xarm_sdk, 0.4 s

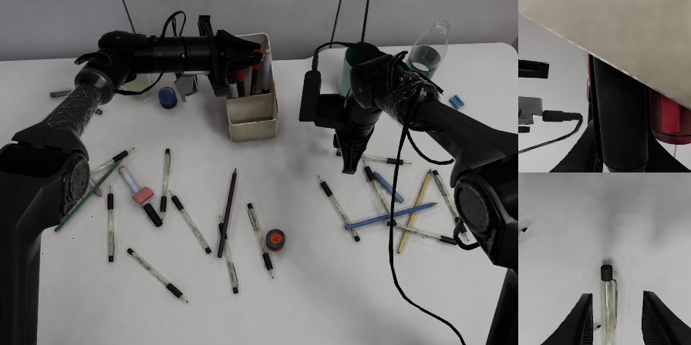R 402 -169 58, 9 3 -100, 98 -19 8, 25. L 526 -11 154, 17 -95 -25, 98 20 -9, 14. Camera 18 0 838, 39 -2 -92, -4 -100 0
right.set_servo_cartesian([402.5, -168.9, 58.4, 175.4, -2.7, 79.5])
right.set_gripper_position(212)
left.set_servo_cartesian([525.6, -10.6, 153.8, -159.5, 74.6, 121.1])
left.set_gripper_position(122)

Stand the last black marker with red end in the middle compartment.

right.set_servo_cartesian([402.5, -168.8, 58.4, 175.4, -2.7, 79.5])
right.set_gripper_position(213)
left.set_servo_cartesian([525.2, -7.5, 144.7, -158.5, 75.9, 120.9])
left.set_gripper_position(228)
